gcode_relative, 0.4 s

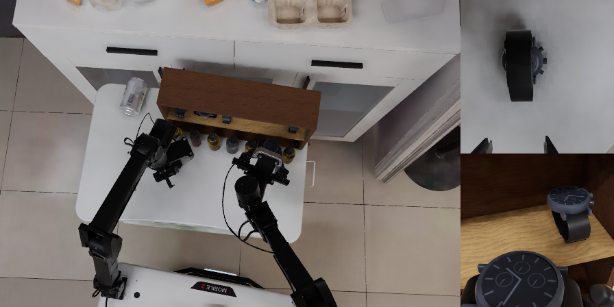R 469 -88 161, 93 -16 -32, -20 -97 -11, 70. L 378 218 108, 1 1 -100, -80 -59 -1, 35. Camera 171 -27 1394, 21 4 -98, 18 -98 0

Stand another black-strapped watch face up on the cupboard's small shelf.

T1 G91 G1 X9.2 Y5.6 Z5.7 A-6.9 B-2.5 C9.4 S29.0
T2 G91 G1 X0.0 Y0.0 Z0.0 A0.0 B0.0 C0.0 S36.4
